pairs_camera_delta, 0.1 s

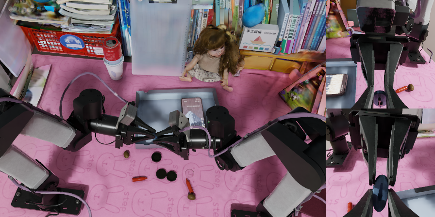R -14 86 797, -98 2 21, 12 -78 61, 15. L -35 70 784, 98 20 1, -14 73 -66, 13. Camera 834, 0 -58 -81

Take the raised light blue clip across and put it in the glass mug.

R: position x=+0 y=+0 z=+0 grip=-13 | L: position x=+0 y=+0 z=+0 rotation rx=+0.0 ry=-0.1 rz=+0.0 grip=-9
